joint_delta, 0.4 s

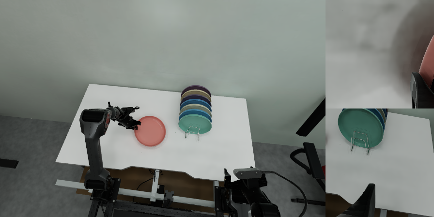R joints 0 2 -27 3 70 -12, 81 -284 318, 77 4 -64, 13 -99 10, 100. L joints 2 124 -59 -45 31 42, 357 217 58, 9 -38 -92, -8 -93 37, 8. Camera -118 24 1080, 52 3 -85, 8 -100 2

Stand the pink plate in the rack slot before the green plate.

L400322606488378555492
